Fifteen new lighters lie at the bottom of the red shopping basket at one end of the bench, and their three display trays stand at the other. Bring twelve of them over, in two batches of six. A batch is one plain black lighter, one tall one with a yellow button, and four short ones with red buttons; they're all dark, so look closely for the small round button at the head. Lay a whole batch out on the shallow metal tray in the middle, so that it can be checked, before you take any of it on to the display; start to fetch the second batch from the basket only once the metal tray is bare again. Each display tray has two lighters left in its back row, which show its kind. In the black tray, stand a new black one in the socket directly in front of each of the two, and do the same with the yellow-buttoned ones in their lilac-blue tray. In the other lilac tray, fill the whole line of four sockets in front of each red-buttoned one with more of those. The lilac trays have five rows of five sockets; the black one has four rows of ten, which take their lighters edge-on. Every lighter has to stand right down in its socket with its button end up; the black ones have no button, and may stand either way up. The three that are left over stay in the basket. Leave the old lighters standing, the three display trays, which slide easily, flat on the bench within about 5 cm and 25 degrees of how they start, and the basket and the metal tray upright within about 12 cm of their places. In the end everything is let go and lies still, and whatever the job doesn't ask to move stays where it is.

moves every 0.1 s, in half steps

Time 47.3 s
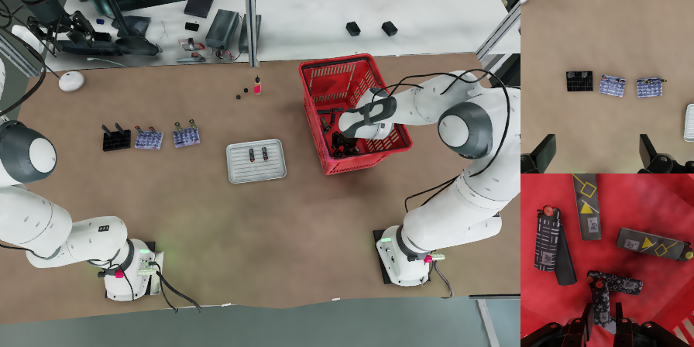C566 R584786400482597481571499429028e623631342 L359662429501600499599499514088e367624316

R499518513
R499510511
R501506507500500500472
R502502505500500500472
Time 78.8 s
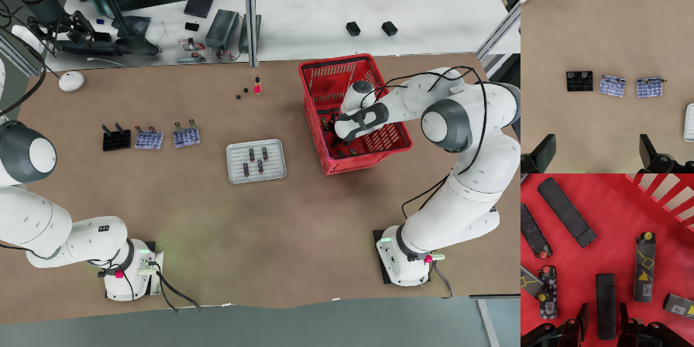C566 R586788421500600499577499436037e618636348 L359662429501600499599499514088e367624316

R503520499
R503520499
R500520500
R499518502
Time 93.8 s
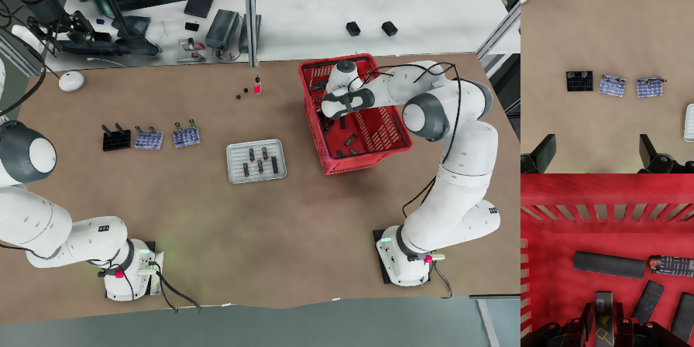C566 R574789449499600504598500521029e616650363 L359662429501600499599499514088e367624316

R499508502
R499508502
R499506502
R499506502
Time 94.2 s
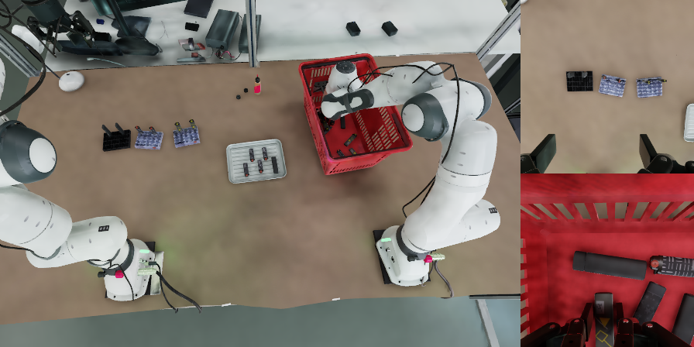C566 R574790449499600504598500521029e616650363 L359662429501600499599499514088e367624316

hold
R499502502
hold
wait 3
R502500501500500500470
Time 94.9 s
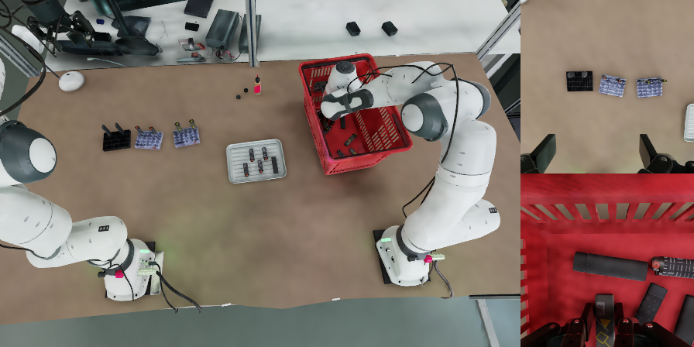C566 R574790449499600505598500521029e615651363 L359662429501600499599499514088e367624316

R502500501500500500470
R502500501500500500472
R500500500500500500480
R500460500500500500480
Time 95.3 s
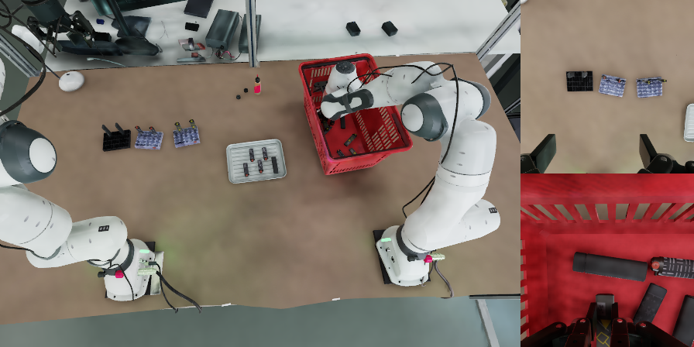C566 R574790450499600505598500521019e616650363 L359662429501600499599499514088e367624316

R500422500500500500480
R502394497
R505376487
R505380478
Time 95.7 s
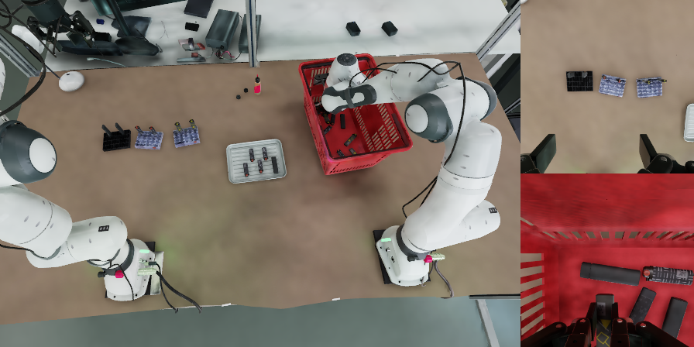C566 R573779453499600507598499522019e616647360 L359662429501600499599499514088e367624316

R504394472
R506420469495500502490
R504440468494500503490
R505462466492500502490
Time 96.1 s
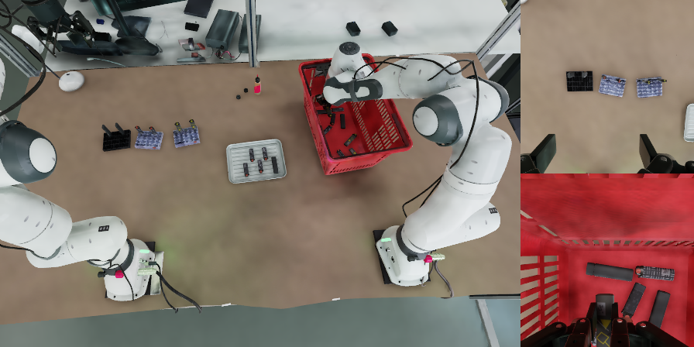C566 R573768454500600508598498522019e617642355 L359662429501600499599499514088e367624316

R505476466492500502490
R503482465492502502490
R502484467493502505490
R502484467493502505490
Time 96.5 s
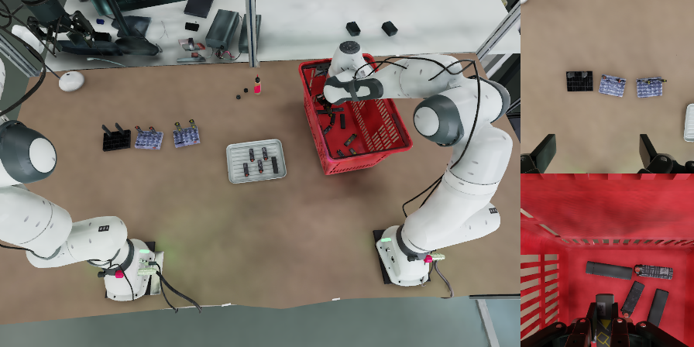C566 R574768453500600508598498522019e618641355 L359662429501600499599499514088e367624316

R502484467493502505490
R502482471494500503490
R503484479
R502490488
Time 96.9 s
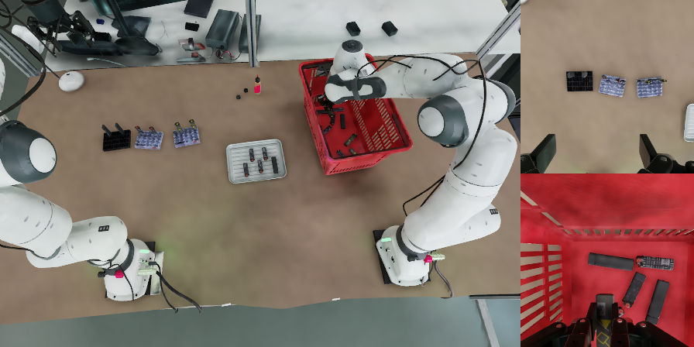C566 R574766450499600505598500522019e619640353 L359662429501600499599499514088e367624316

R501496494
hold
R499506502
R497504505
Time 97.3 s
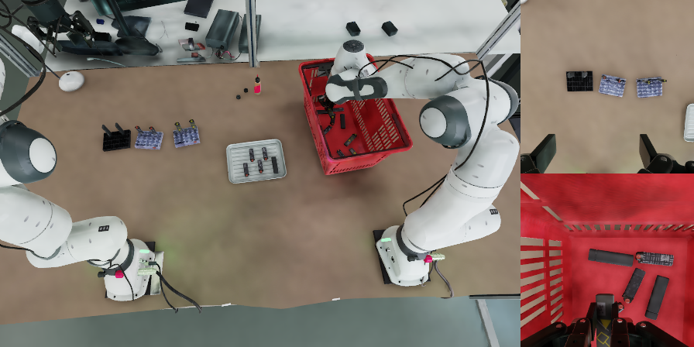C566 R574765449499600505598500522019e619639352 L359662429501600499599499514088e367624316

R497504505
R498504508
R498504508
R498504508
R496504507
R496502507
R496450507
R494396506
R491346500502502501490
R488312489
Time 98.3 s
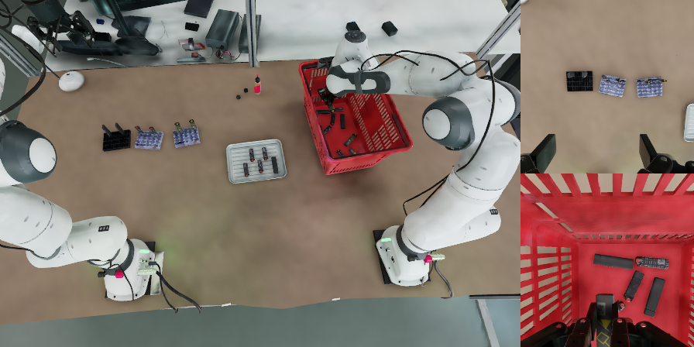C566 R572753451498600505598501521019e619636349 L359662429501600499599499514088e367624316

R482302479503502499490
R479306472504504497490
R451330461
R426354452503506499490
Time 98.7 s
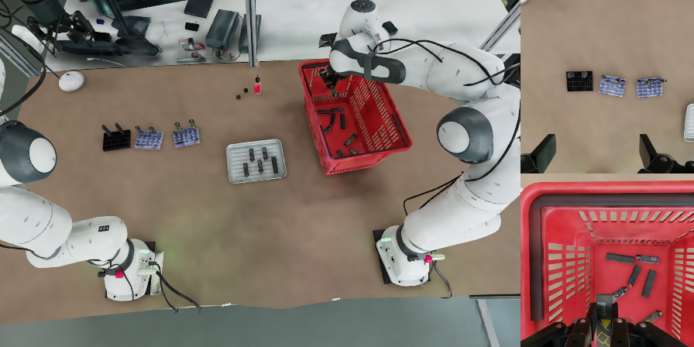C566 R567725448498600507597501523019e620630338 L359662429501600499599499514088e367624316

R389396441503508499490
R364428432503510499490
R351466427504512497490
R350490428504512497490
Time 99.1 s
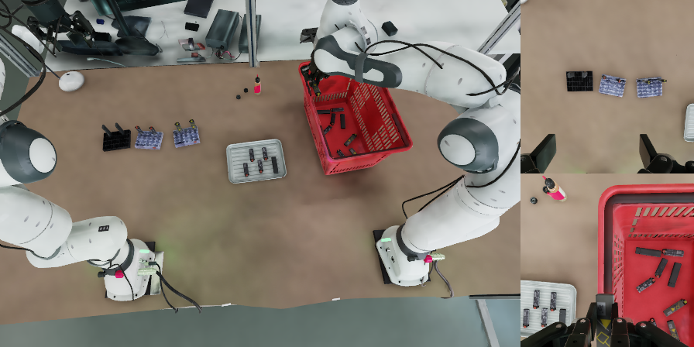C566 R545713437495600508598503522019e617628334 L359662429501600499599499514088e367624316

R358520435505512496490
R364542445506512494490
R367570459508512493490
R364590468510510494490
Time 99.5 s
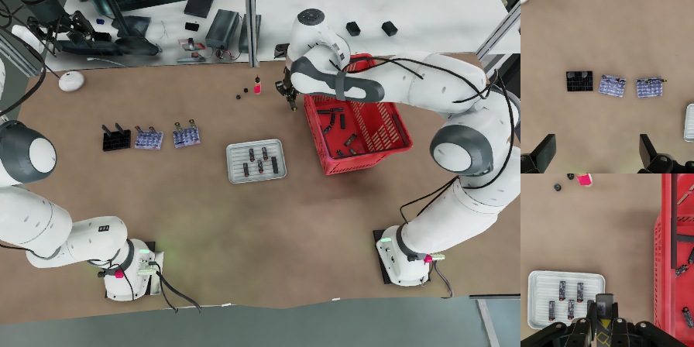C566 R524718424496600509598502520019e610630334 L359662429501600499599499514088e367624316

R369608473511510497490
R372618475510510499490
R377624478510510499490
R384628479510510499490
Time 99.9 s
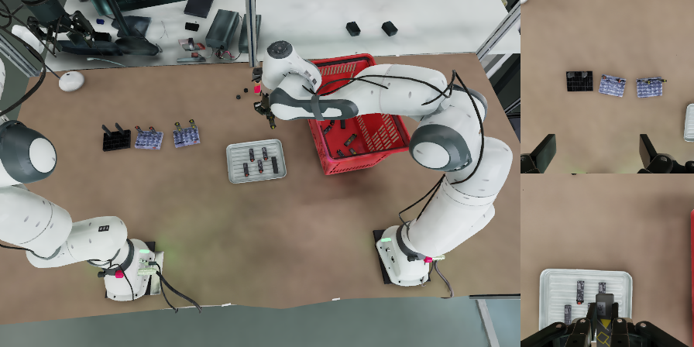C566 R506736416496599510598502518019e601637340 L359662429501600499599499514088e367624316

R385632480512510500490
R387636481512510500490
R391638483513510498490
R390638485513510498490
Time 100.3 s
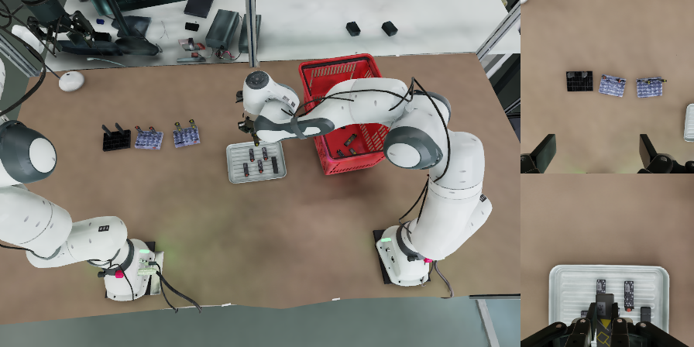C566 R490756409497599511599502516019e590647345 L359662429501600499599499514088e367624316

R395630488514510499490
R397624491513508501490
R412610497515508502490
R424600501515508502490
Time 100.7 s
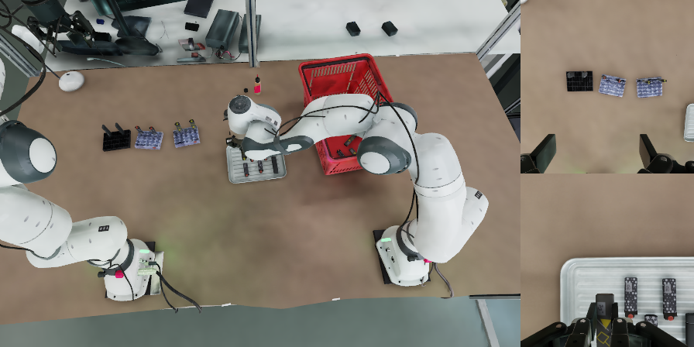C566 R477775403497599513599502514019e579660347 L359662429501600499599499514088e367624316

R442586509513508501490
R457578512513506501490
R471560518512506500490
R480550519512506500490
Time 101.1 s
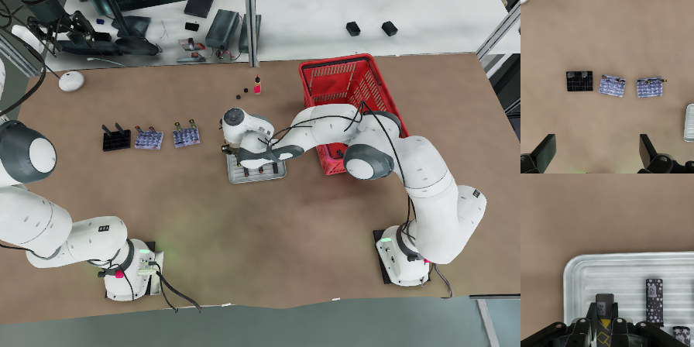C566 R472786402497599513599502513019e574669348 L359662429501600499599499514088e367624316

R485530519512506500490
R488516518512504500490
R489506517512504500490
R490502515512504500490
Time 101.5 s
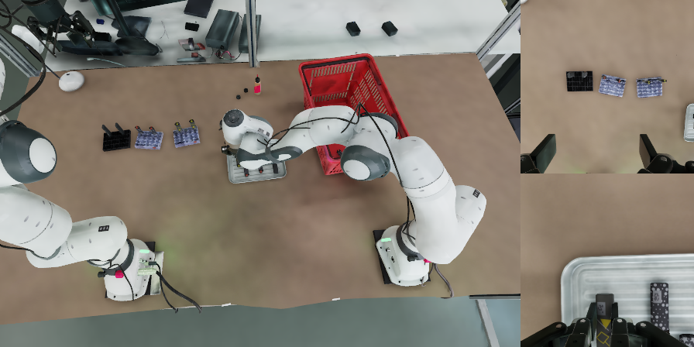C566 R472788403496599514599502513019e573672348 L359662429501600499599499514088e367624316

R490504513512504500490
R491506511512504500490
R493506508510504499490
R494506506507502499490
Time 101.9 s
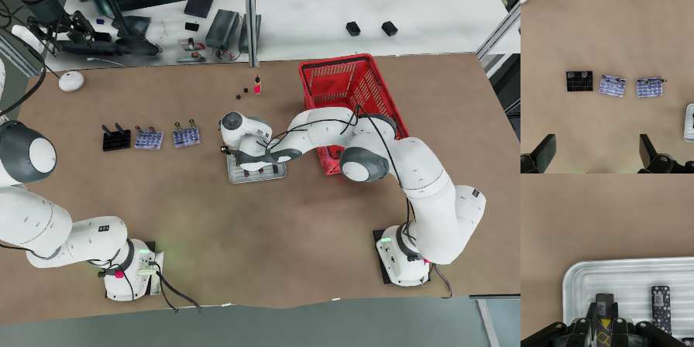C566 R471788404497598517599501512019e572672348 L359662429501600499599499514088e367624316

R495504504
R498502503
R500500504
hold
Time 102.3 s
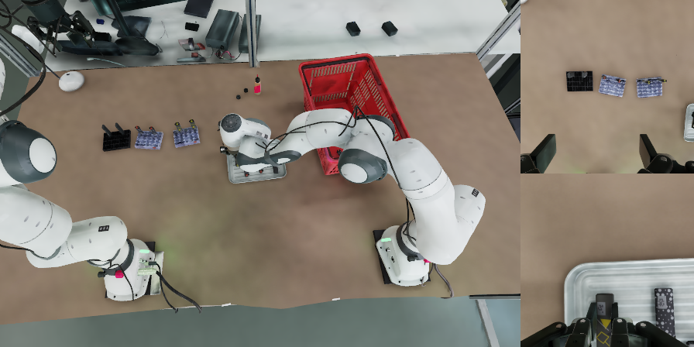C566 R470789404497598519599501511019e571673347 L359662429501600499599499514088e367624316

hold
hold
hold
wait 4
R504500497498500499514 L513548489500502500460
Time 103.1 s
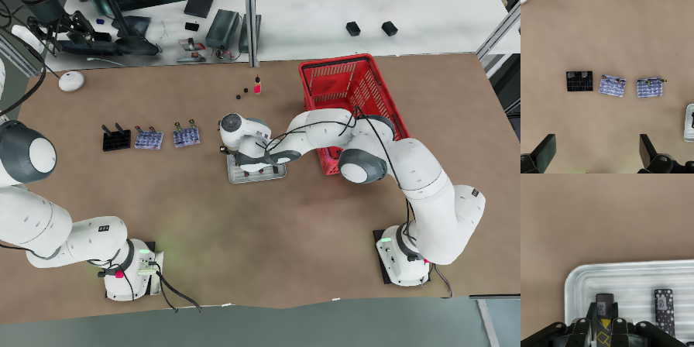C566 R470789405497598519599501511019e571673347 L359662429501600499599499514087e367624315

R504498497498500499510 L524594477500502500460
R504498497498500499510 L538638464500504500460
R504498497 L547660448500504500474
R504482497 L552662435502504501490
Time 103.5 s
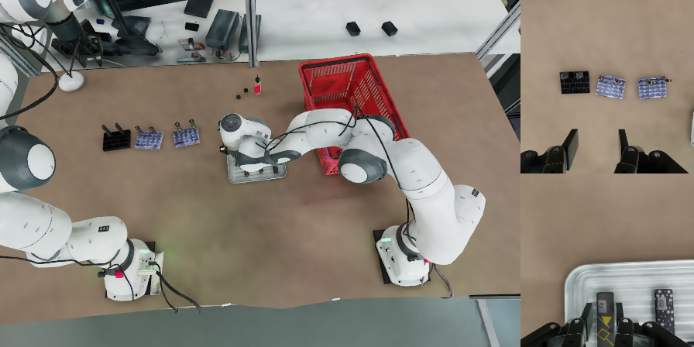C566 R470789405497598519599501511029e572673347 L362680429500600498599500512045e368623311

R504468497 L551658428
R512458500497482496507 L550652427
R522452501498462492507 L549648429504500497500
R531458501496440486506 L546638434
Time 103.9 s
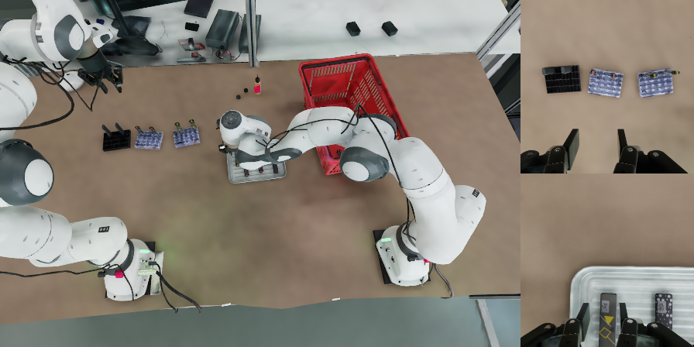C566 R470786406496598519598500520036e573672348 L369704422500600498600501509045e371621304

R536468502498426483500 L543628439504500497500
R539478496496418482500 L538610448
R536486493496414482500 L537596454505500498500
R535488490496414482500 L532578458
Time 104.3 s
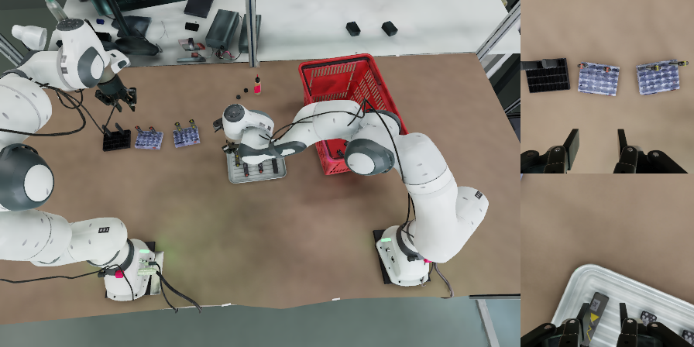C566 R472784407496599517585495552036e576671351 L373721417499600498600501507045e371621302

R534488489496414482500 L529564464
R533490491496414482500 L525548468505498498500
R531490490495412484500 L522536473504500500500
R530492491497412485500 L517518477
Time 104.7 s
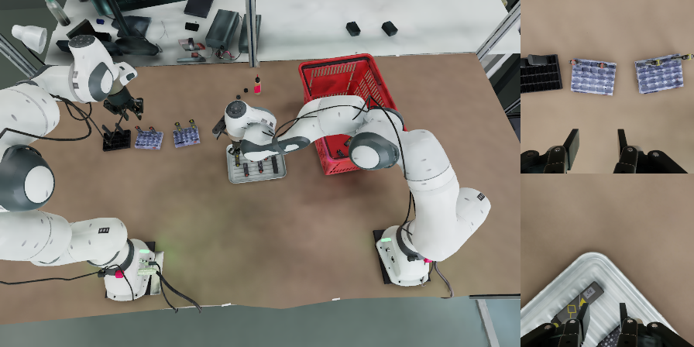C566 R475783408497599514555490583036e578670354 L375731414499600499600501505045e372621302

R527496492496412486500 L512506482
R527498492496412486500 L508498486
R525500491494412485500 L507494488
R524502490493412487500 L507494488
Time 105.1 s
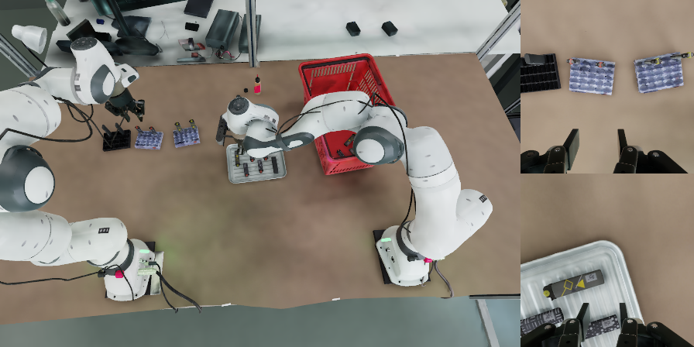C566 R478782408497599512514488598036e581670356 L376732413499600499600501505045e372621302

R521504491493412487500 L507494488
R519504490494412490500 L507494488
R519506490494412490500 L505496491
R517506489494412490500 L503498495
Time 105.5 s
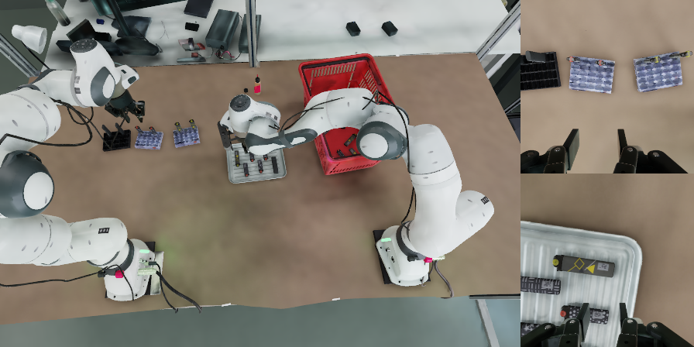C566 R481782409498600509465490593036e584671359 L377731411499600500600501506045e373620299

R519506490492412489500
R517506489491412491500 L501502503
R516506491493412492500 L500504504
R514506492492412493500 L500502504
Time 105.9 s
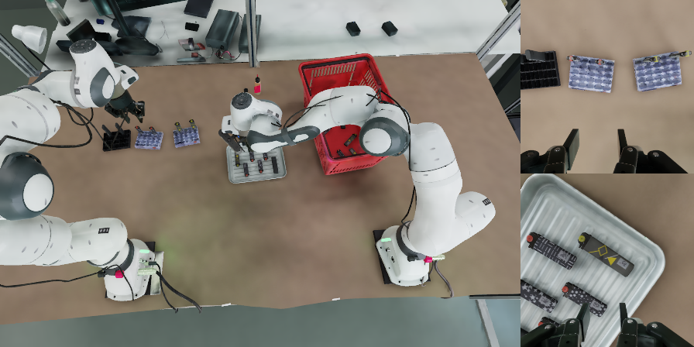C566 R483782409499600507429494570036e586672362 L377731411499600500600501506045e373620299

R514508492492412493500 L500502504
R513508489492412493500 L500502504
R512508491492412493500 L500502504
R510508490491412495500 L500502504
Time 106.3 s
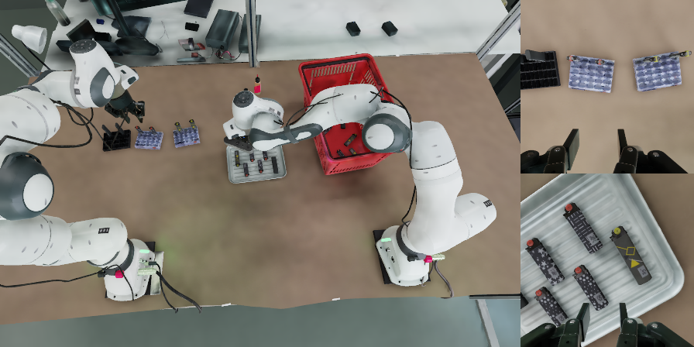C566 R485782410499600504406498533036e589673364 L377731411499600500600501506045e373620299

R510508490491412495500 L500502504
R513514493490422497500e509512512 L500502504
R517520494492434498500 L500502504
R515526494494458499500 L500502504
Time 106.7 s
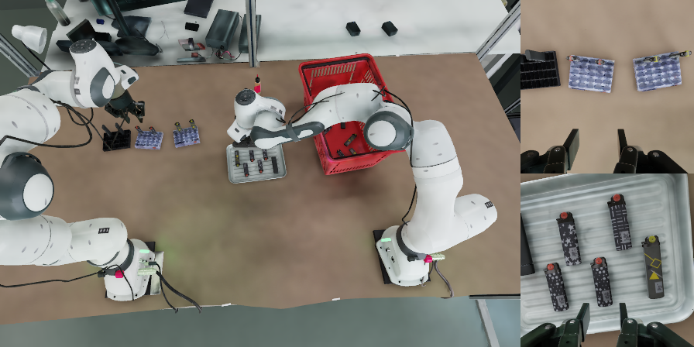C566 R487784410500600502400500498036e590674366 L377731411499600500600501506045e373620299

R512532491494474499500 L500502504
R507526488496486500500 L500502504
R502518488496490500500 L500502504
R500512491497492501500 L500502504
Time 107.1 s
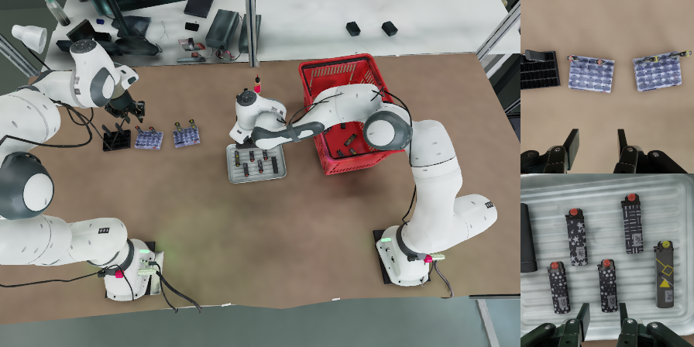C566 R488786410500600500400500492036e590676366 L377731411499600500600501506045e373620299

R499506493499492502500 L500502504
R499506493499492502500
R499506493499492502500
R499506493498494499500
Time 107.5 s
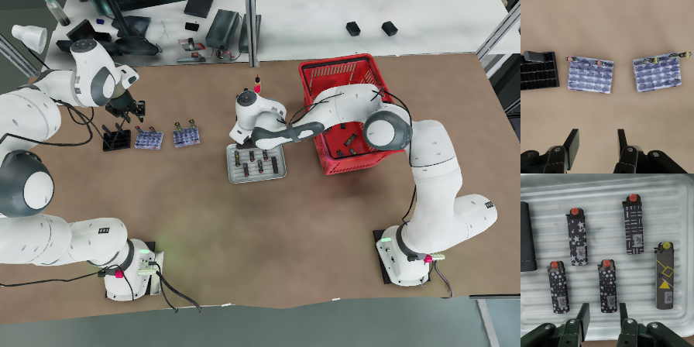C566 R488787410500600500400500490036e590676366 L377732412499600500600501506045e373621300

R499506493
R499504493
R498502495
R500500496
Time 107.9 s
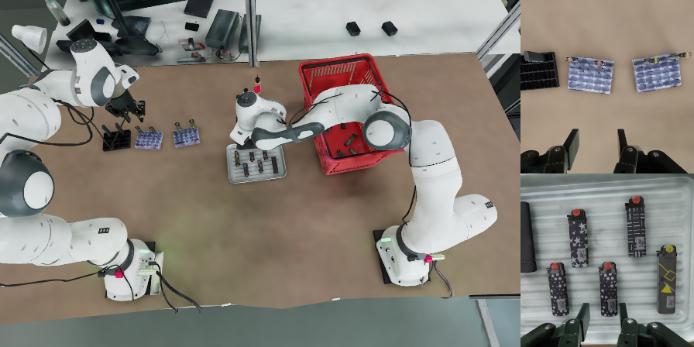C566 R488787409500600500401500489036e590676366 L377732412499600500600501506045e373621300

R499498497
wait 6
R497500498
R494502494
R494506494
R495508497
R498512499
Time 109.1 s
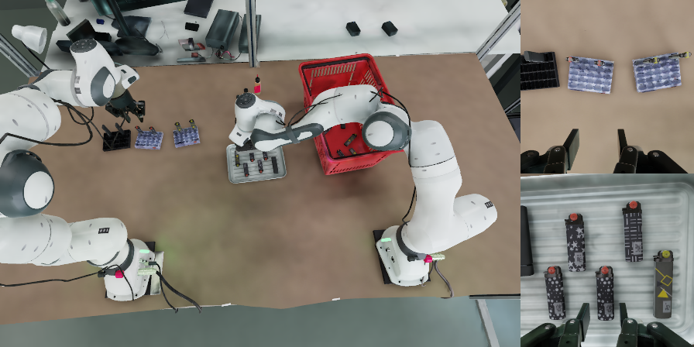C566 R487788408500600500401500488036e590676366 L377732412499600500600501506045e372621300

R499514502
R499516502
R498516503
R497514505
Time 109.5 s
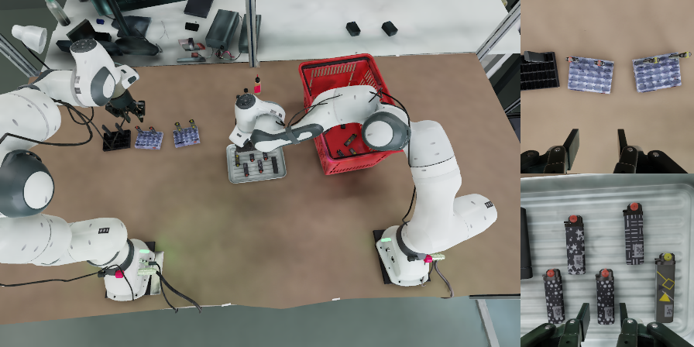C566 R487789407501600499401501488036e590677366 L377732412499600500600501506045e372621300

R496514507
R496512507
R497512510
R497510510
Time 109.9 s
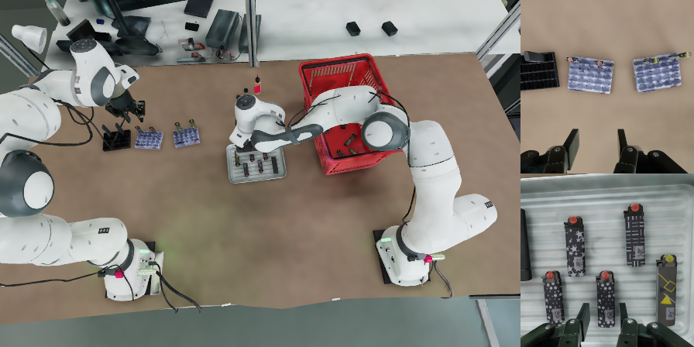C566 R487789407501600499401501488036e590677366 L377732412499600500600501506045e372621300

R497508510
R494508510
R494508510
R495508509
R494506506
R495502504502502501463
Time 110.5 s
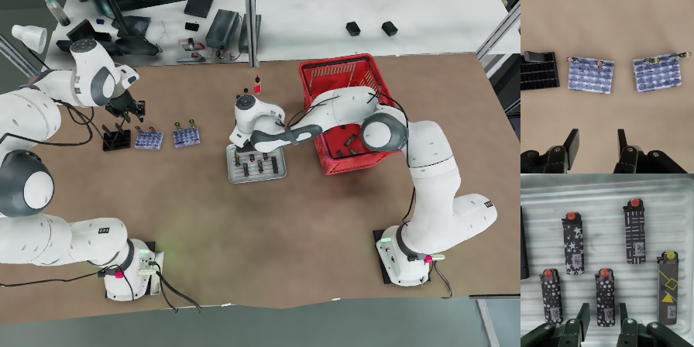C566 R487790408501600499401501489035e589678366 L377732412499600500600501506045e372621300

R496500503502502501463
R499498502502502501466
R501498503502502501480
R488452498499508506481
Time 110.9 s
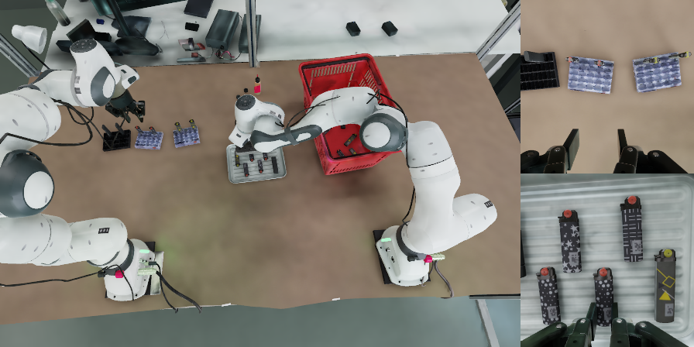C566 R486790408500600500401500489019e589678366 L377732412499600500600501506045e372621300

R476404494496514511481
R458370486485532524490
R448348478477546533490
R446346474467556539490
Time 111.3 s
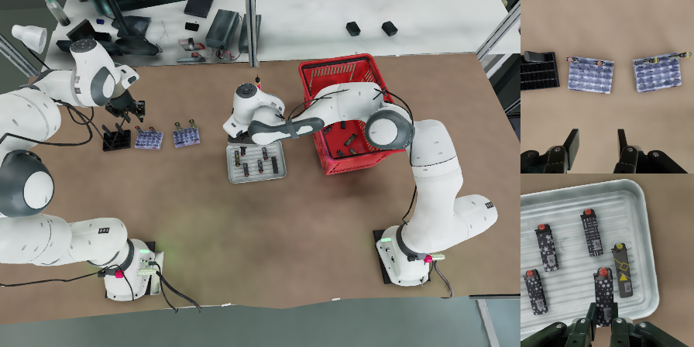C566 R477775409487599496401487506019e591674366 L377732412499600500600501506045e373621300

R448356471462558540490
R451370464455558539490 L543476489507514495500
R453382460452558537490 L585454479512528491500
R459392459447556534490 L633450466522548485500
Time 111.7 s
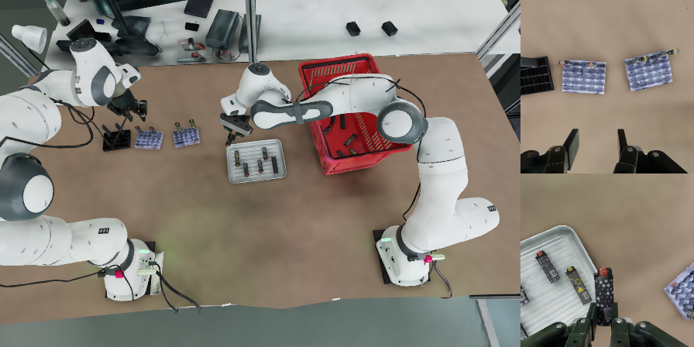C566 R466756407463591485413471540019e597671368 L383729412502600502600498497045e373620297

R461400460442554534490 L660452454530560482500
R466410463439552532490 L670462450536568481500
R468418464436550533490 L666472448538570480500
R471430466431546533490 L660476451538572480500
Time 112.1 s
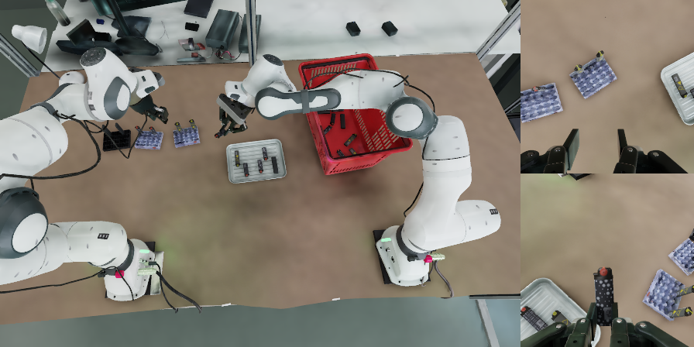C566 R460743405443578475433474569019e603671371 L408722405516598515592491461045e374620284

R475440468429544534490 L655478455538572480500
R479450472424540534490 L645478461538572480500
R482456474423536533490 L636478465537572479500
R490464476443524525490 L618484472538570477500
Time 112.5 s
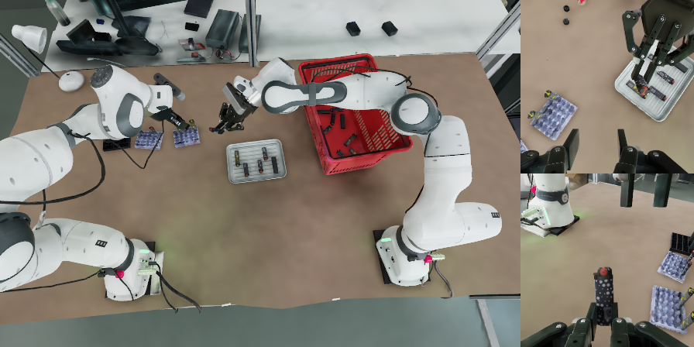C566 R456738404427559466452492587019e609676375 L431719399534591523568493427045e371621277

R494470478463514518490 L607490477536570476500
R496472477478506511490 L585508487528552483500
R497470476486502508490 L570524498517534489500
R500468475490500506490 L552534508509516496500
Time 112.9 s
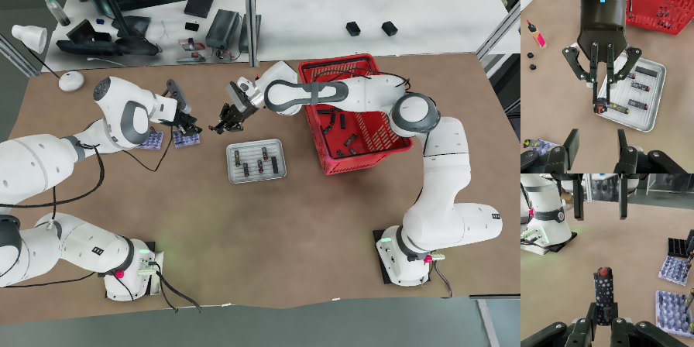C566 R455738404424553464456498590019e611680377 L442717396548585523546499411045e367621278

R501470478492500507490e511482497 L543540517504506497500
R505480482493500505490 L532536520
R510492490 L523528520
R512498495 L519520520
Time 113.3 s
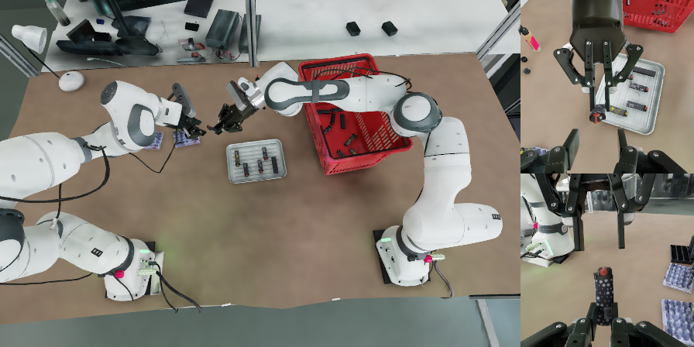C566 R455735401422549461457503590019e611680377 L445721395549584523543500410045e368620282

R510498499505498498490 L519512520
R504498500505498498490 L519510520
L519510520
L516510516
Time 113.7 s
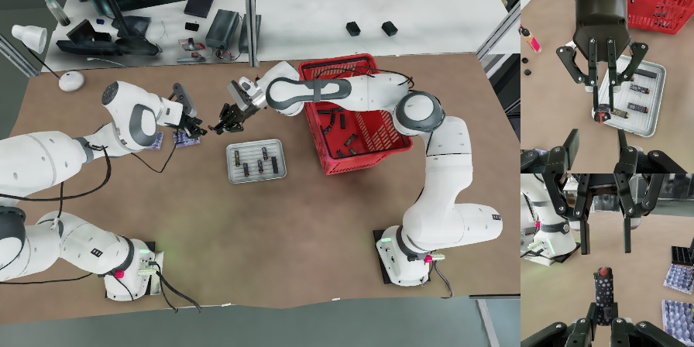C566 R456734401422549461456501590019e612679377 L446721396549584524543500410045e368620283

R501506503 L513510514
R498508503 L507506508
R496506503 L503502504
R495504502
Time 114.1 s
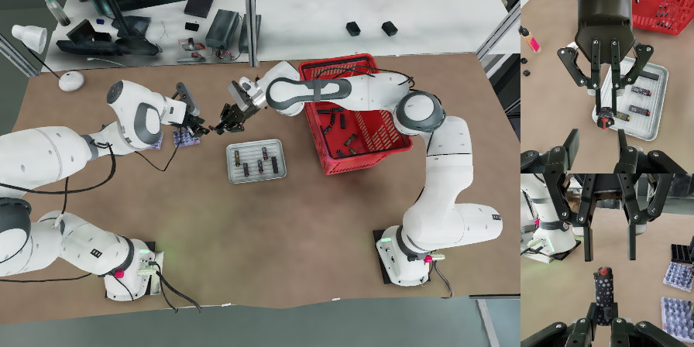C566 R456735401422550462456501590019e612678377 L448723398549584523544499410045e370620286

R495500502 L497494496
R495498502 L497494496
R496498503 L497494496
R495498504 L497496494
R497498505 L497496494
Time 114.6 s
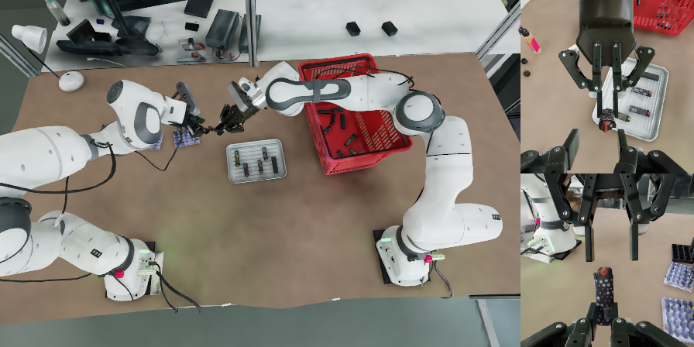C566 R456735401422550462456501590019e612678377 L448723398549584523544499410045e370620287

R497498505 L497496494
L497496494
L497496494
L497496494
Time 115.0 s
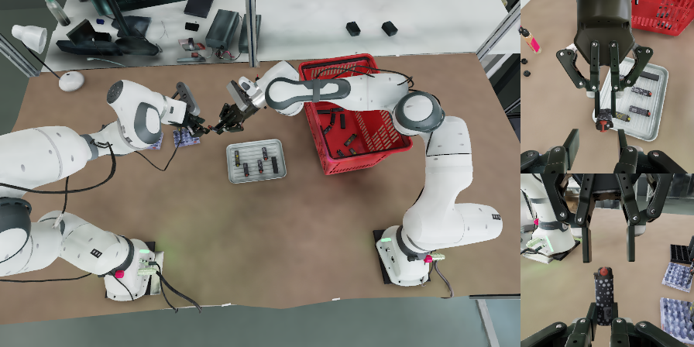C566 R456735401422550462456500590019e612678377 L448723398549584523544500410045e370620287

L497496494
L497498494
L497500494
L497502494
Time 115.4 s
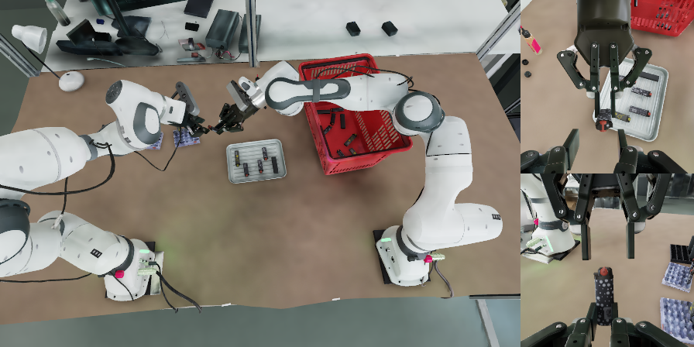C566 R456735401422550462456500590019e612678377 L448722398549584524544500410045e370620286

L497502496
hold
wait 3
L508508502
L514514503
